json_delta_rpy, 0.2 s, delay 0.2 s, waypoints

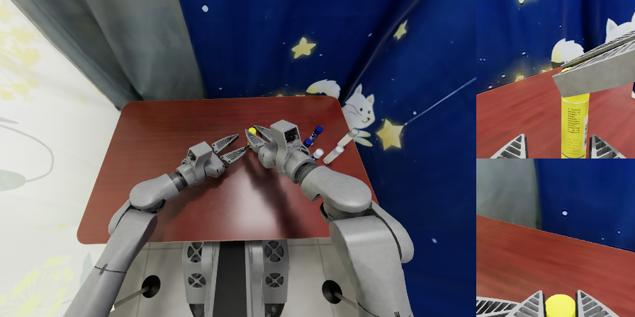R 446 -76 112, 79 42 -45, 47 -88 -1, 24. L 433 -37 58, 64 -72 -25, -75 -66 -1, 50. Base. Camera 128 -35 563, 43 2 -90, -1 -100 -2

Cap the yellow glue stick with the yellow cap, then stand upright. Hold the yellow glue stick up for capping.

{"right": {"position": {"x": -13.8, "y": -26.2, "z": 0.3}, "rotation": {"roll": 0.1, "pitch": 0.1, "yaw": 0.9}, "grip": 0.00}, "left": {"position": {"x": -4.0, "y": 4.4, "z": 0.6}, "rotation": {"roll": 0.3, "pitch": 0.3, "yaw": 0.6}, "grip": 0.43}, "base": {"forward": -1.2, "left": -0.4, "turn_left": 0.0}}
